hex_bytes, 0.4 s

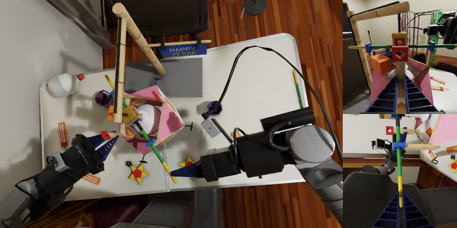R -89 503 -84, -97 15 -19, 14 98 11, 8. L -268 539 7, 81 -2 58, 58 1 -81, 14. Camera 903, -19 98 12, 98 19 0

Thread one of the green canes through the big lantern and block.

8AB7FA8507FA7EC7F0F1A800800800800800800FFF
